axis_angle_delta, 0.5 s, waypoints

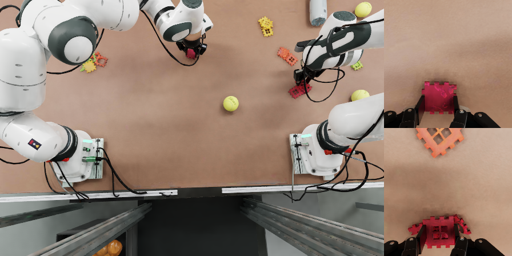R 266 -498 35, -24 -2 -97, 19 -98 -2, 44. L 431 10 21, 1 1 -100, -26 -96 -1, 44. Camera -168 23 1052, 22 -1 -97, -3 -100 0

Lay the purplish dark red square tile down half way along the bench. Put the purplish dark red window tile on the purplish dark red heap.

right position: 1.0 -0.1 -0.3; rotation: -0.02 -0.90 -0.43 0.5; gripper: 0.4
left position: -0.6 -1.4 -0.3; rotation: -0.42 0.86 -0.28 0.8; gripper: 0.4
